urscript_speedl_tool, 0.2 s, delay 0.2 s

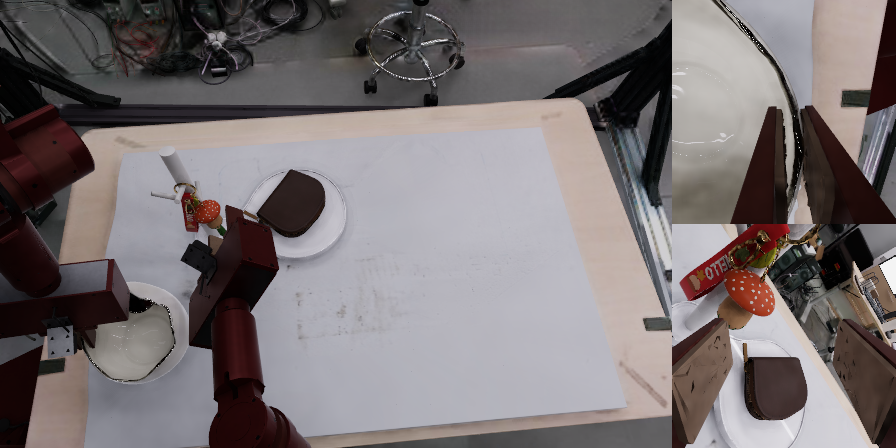R -143 571 262, -23 42 88, 52 -71 48, 46. L -326 626 132, -9 97 -21, -97 -13 -19, 6. Camera 736, 0 90 43, 100 -1 0

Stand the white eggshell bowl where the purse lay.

speedl(in_tool([0.002, -0.007, -0.153, -0.04, -0.08, 0.13]), a=5) # right
rq_move(72) # right
speedl(in_tool([0.000, 0.000, 0.000, 0.00, 0.00, 0.00]), a=5) # left
rq_move(255) # left
